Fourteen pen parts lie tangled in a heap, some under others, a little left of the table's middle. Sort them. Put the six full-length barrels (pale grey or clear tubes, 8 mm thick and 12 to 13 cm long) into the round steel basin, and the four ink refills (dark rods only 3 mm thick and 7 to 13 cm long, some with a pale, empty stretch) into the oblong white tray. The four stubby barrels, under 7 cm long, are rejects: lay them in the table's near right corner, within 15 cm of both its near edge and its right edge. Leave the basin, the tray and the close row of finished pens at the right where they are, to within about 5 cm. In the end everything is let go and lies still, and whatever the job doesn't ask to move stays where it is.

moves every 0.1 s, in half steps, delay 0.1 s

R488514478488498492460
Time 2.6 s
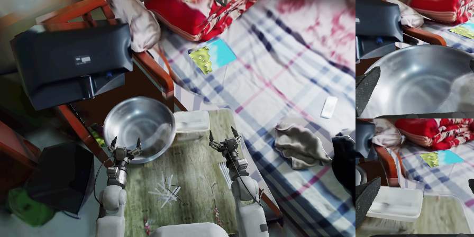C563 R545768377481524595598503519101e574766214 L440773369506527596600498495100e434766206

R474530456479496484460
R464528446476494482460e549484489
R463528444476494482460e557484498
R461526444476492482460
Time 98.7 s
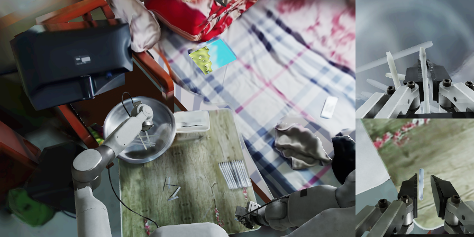C563 R565812281479597507533501594019e624656283 L452825397493598517595502532007e421714308

L504506499500500500513
L504504497500500500510e501494504
L504504499
hold
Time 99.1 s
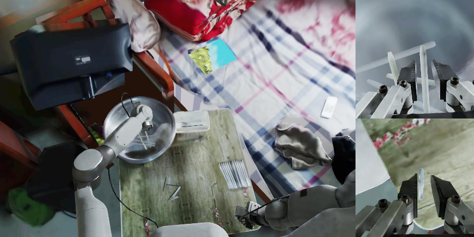C563 R565812281479597507533501594019e624656283 L452826396492598517595502532018e421713308

L504500501
hold
L502476498
L500452500
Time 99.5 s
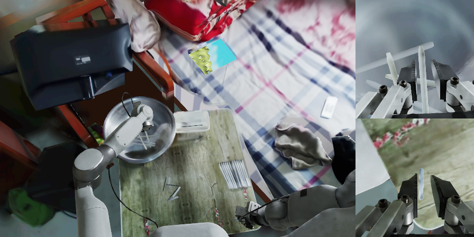C563 R565812281479597507533501594019e624656283 L452825396492598517595502532018e420712308

L499420504
L501406504
L503400506
L505402503
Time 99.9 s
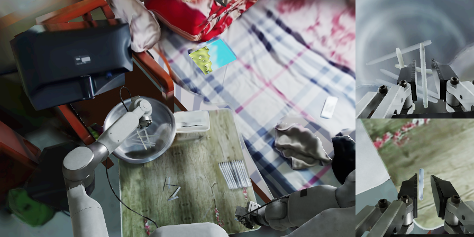C563 R565812281479597507533501594019e624656283 L452808396492598517595502532018e415706308

L502442502
L501478504
L499502496
hold
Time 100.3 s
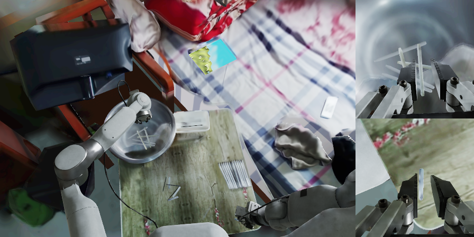C563 R565812281479597507533501594019e625658283 L452801396493598517595502532018e413701308

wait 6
R474500511496512501500
R447502522494526499500
R426500528494530499500
R423500524494530499500
R424500526494528499500e495556527
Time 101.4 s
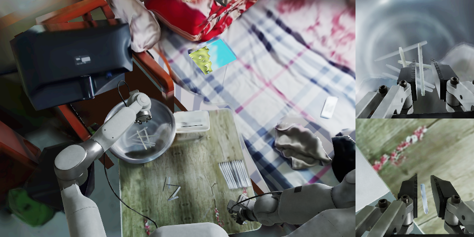C563 R552813288483598506555504583019e625667286 L452801396493598517595502532018e412701308

R423500524494528499500
R424500528494528499500
R428502528494528499500
R429502532496530499500
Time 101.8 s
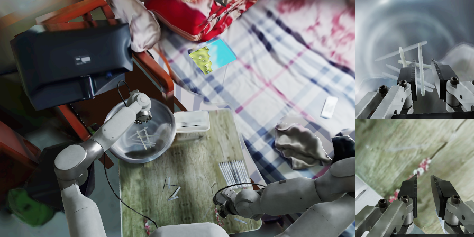C563 R538813293486599504572507569019e619675296 L452801396493598517595502532018e412701308

R430504529496530499500
R428502530496528499500
R431502531495530497500
R429502532497530496500
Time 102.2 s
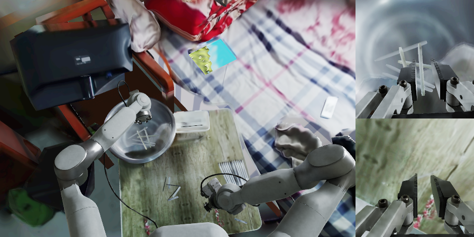C563 R527813298489599503585508552019e610682305 L452801396493598517595502532018e412701308

R429504532498530498500e450546536
R429504532498530498500e453548531
R431504531497532496500
R429502532497530496500
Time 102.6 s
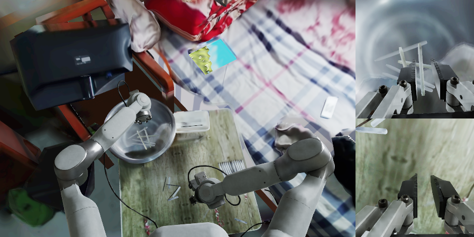C563 R512814304493600502595506529019e597691314 L452801396493598517595502532018e412701308

R429502532497530496500
R431502533498532498500e456558514
R431502533498532498500e460570505
R430504527495534497500
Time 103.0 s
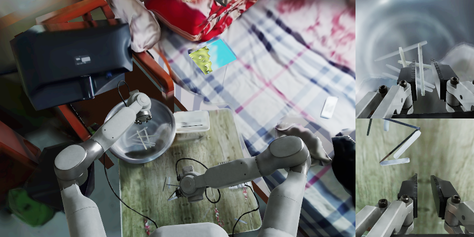C563 R501815310496600501599504510019e588698317 L452801396493598517595502532018e412701308

R426502530497532496500
R457502522500518498500e477556494
R465502519500516498500e485564486
R461506511496522499500
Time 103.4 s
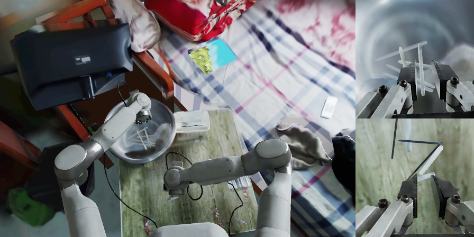C563 R491815314499600501600501493019e579708318 L452801396493598517595502532018e412701308

R452502517498520500500
R476502515500512498500
R481502510500508498500e488536490
R481502510500508498500e489540486
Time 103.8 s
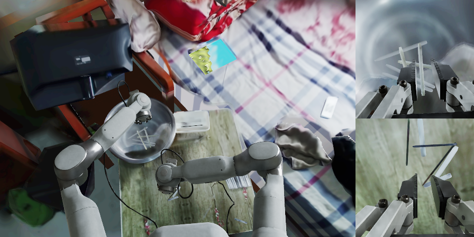C563 R485815317500600500599500483019e574715317 L452801396493598517595502532018e412701308

R476502504498508500500
R481500508500506500500
R485500507
R487502505500504500500
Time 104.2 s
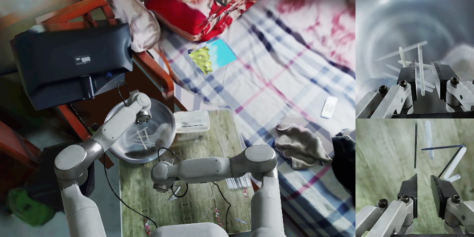C563 R481815318500600500598500480019e571718316 L452801396493598517595502532018e412701308

R487502506500506500500e491520494
R487502506498506500500e488522492
R490502502
hold
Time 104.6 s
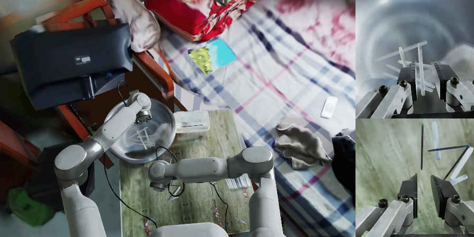C563 R479815319500600500597500477019e570721316 L452801396493598517595502532018e412701308

hold
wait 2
R501526508
R505550513
R508566513
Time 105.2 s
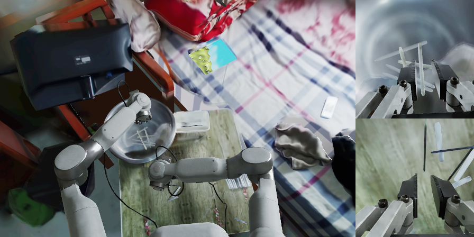C563 R479820321499600500597501477019e569723315 L452801396493598517595502532018e412701308

R507566507
R505548503e494536481
R504532501e499530482
R500518498
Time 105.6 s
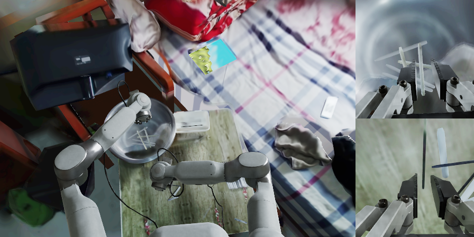C563 R480830321500600499597500477019e568727312 L452801396493598517595502532018e412701308

R500510502
R498506502502500500480
R500508502502500500480
R500506500500500500489
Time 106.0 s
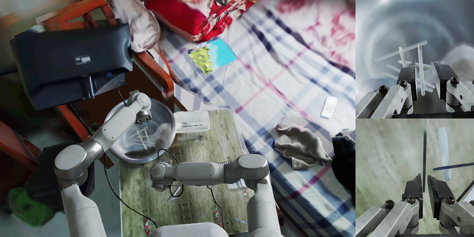C563 R479831321500600500597500477000e568729312 L452801396493598517595502532018e412701308

R502504500
R502484500
R502462500
R501434504
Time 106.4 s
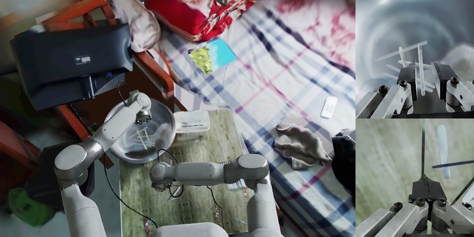C563 R480827321501600499597499477000e569727313 L452801396493598517595502532018e412701308

R499422504
R497416505
R496416503
R497448505
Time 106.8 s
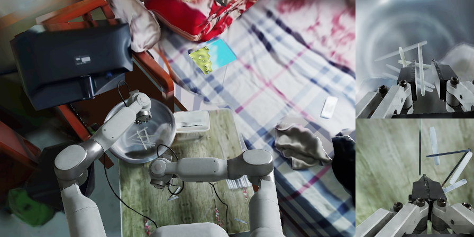C563 R480813321501600499597499477000e570723315 L452801396493598517595502532018e412701308

R497482505
hold
hold
R502500500500500500519
R502500500500500500519
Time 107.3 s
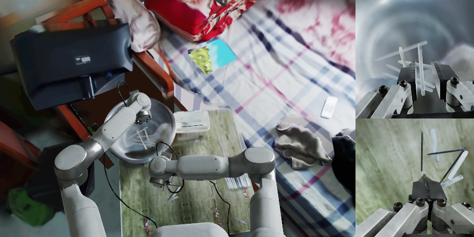C563 R479810321500600500597500477002e571721315 L452801396493598517595502532018e412701308

R502500500500500500516
R500500500500500500505
hold
hold
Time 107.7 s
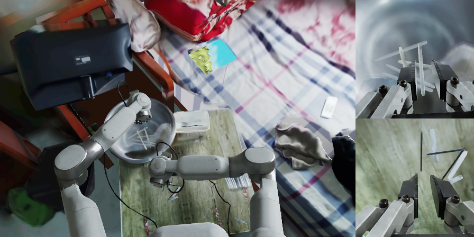C563 R480810321500600499597500477018e571722315 L452801396493598517595502532018e412701308

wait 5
R500524500
R500548500
R504564497
R504564497
R504562497
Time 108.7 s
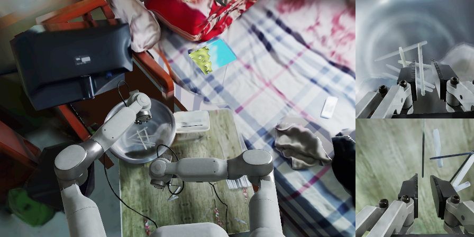C563 R479822322499600500597500477018e570725313 L452801396493598517595502532018e412701308

R504562497
R502546498
R504532497
R500518500
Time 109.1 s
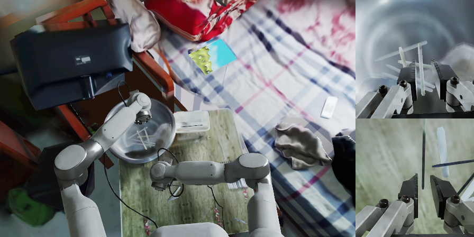C563 R479830322500600500597500477018e569728312 L452801396493598517595502532018e412701308

R502512498
R500508500500500500481
R500510500500500500481
R500508498500498498489
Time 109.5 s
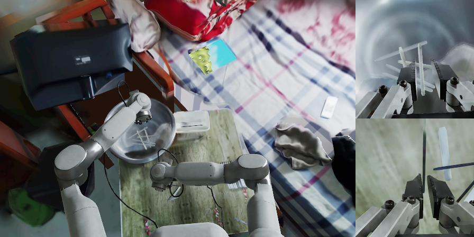C563 R479831322500600500597500477000e568729312 L452801396493598517595502532018e412701308

R502506498
R502484498
R504464497
R500438500e516484507
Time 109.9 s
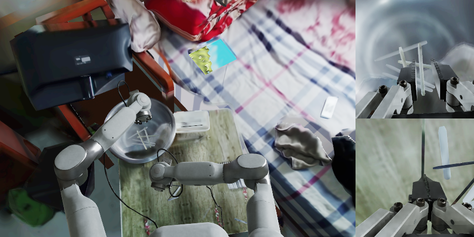C563 R480827321501600499597498477000e569727313 L452801396493598517595502532018e412701308

R498422502e516478509
R496416503
R496416503
R496450503
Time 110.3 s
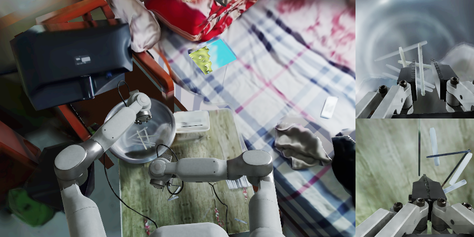C563 R480813321501600499597498477000e570724314 L452801396493598517595502532018e412701308

R496482503
hold
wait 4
R500500500500500500519
R500500500500500500519
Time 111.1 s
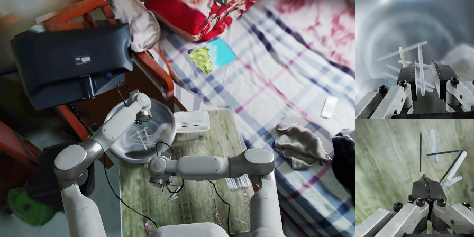C563 R480811322501600499597499477008e571722315 L452801396493598517595502532018e412701308

R500500500500500500516
R500500500500500500505
hold
hold
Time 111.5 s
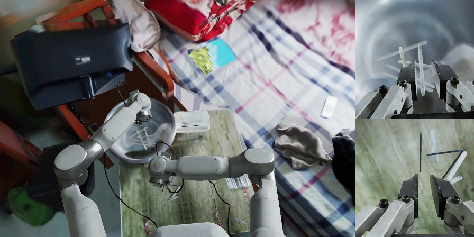C563 R480811321501600499597499477018e571723315 L452801396493598517595502532018e412701308

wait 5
R500524498
R498548498
R502564498
R502566498
R502564500
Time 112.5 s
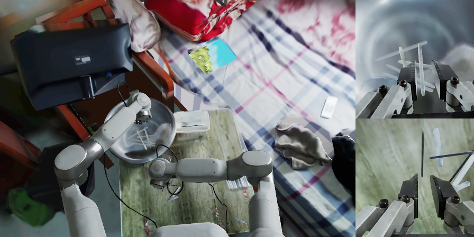C563 R479821321500600500597500477018e570726313 L452801396493598517595502532018e412701308

R502562498
R502546500
R502532500
R500516502
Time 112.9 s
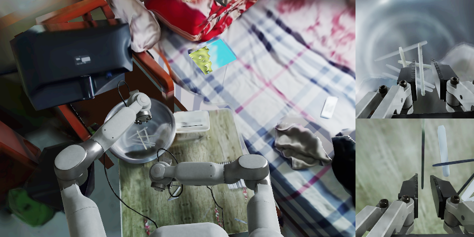C563 R479830321500600499597499477018e568730311 L452801396493598517595502532018e412701308

R500512500
R500510500500498500481
R500510500500498500481
R500506502502500500489
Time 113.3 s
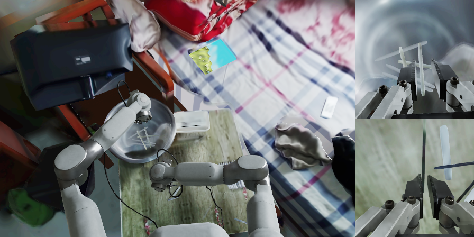C563 R479831321500600499597499478002e568730311 L452801396493598517595502532018e412701308

R500504500
R500484500
R500462498
R498436502
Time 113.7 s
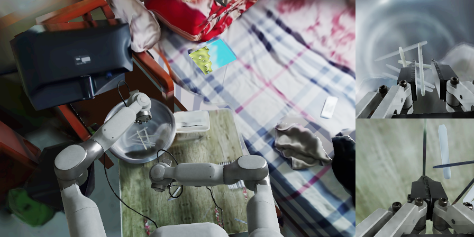C563 R480829321501600500597499477002e568729312 L452801396493598517595502532018e412701308

R497422505
R497418505
R494416503
R495448505
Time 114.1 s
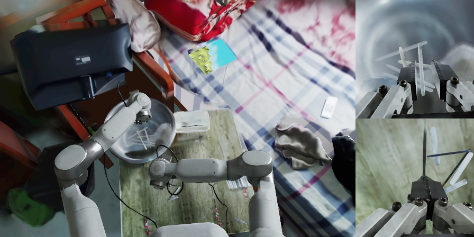C563 R480812321501600500597499477002e570724314 L452801396493598517595502532018e412701308

R495482505
hold
hold
R518498523502484500499
R535494546504470501499
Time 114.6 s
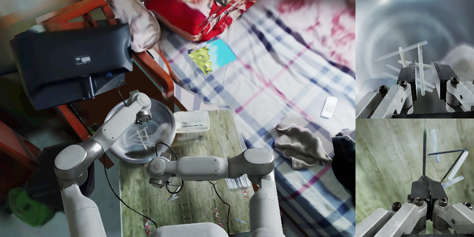C563 R481811324500600501599500486002e573720315 L452801396493598517595502532018e412701308

R546492561506468499499
R543492559506468499499
R540494562506468499499
R543496565506468499499
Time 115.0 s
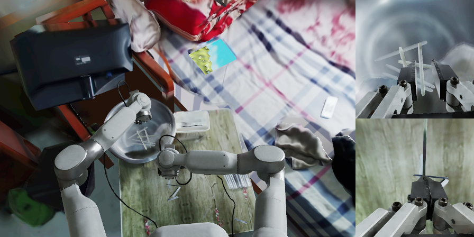C563 R489809335499600504599500511002e580714316 L452801396493598517595502532018e412701308

R541496566506468499499e526454507
R543496567508468497499e522452508
R542496572508468497499
R539500568506468497499
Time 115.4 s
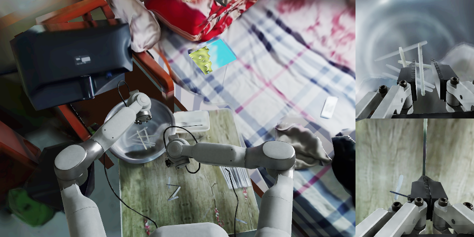C563 R495808345499600507595499532002e584707317 L452801396493598517595502532018e412701308

R537500570507468495499
R535500569507468495499e490416522
R533500569506468497499e460358536
R546498581509466492499
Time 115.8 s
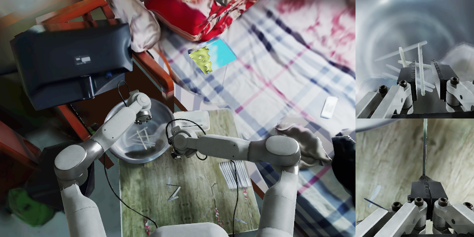C563 R499809356496599510584498554002e582695319 L452801396493598517595502532018e412701308

R552498586510468490499
R545500579508468490499e439418511
R541500580508468490499e447444508
R539500580509468492499
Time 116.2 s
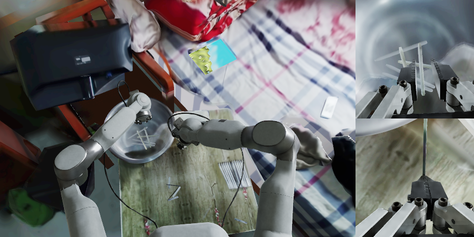C563 R505809370498599514567491574002e572676323 L452801396493598517595502532018e412701308

R537502577509470492499
R532502575507470493499e460484503
R528504574507468495499e452488505
R535502581509468492499
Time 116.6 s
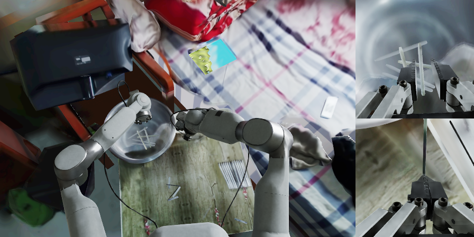C563 R510811384497598518547485587002e565674324 L452801396493598517595502532018e412701308

R537508577508468490499
R530514574508468490499
R527524568506470491499
R526532566507470493499
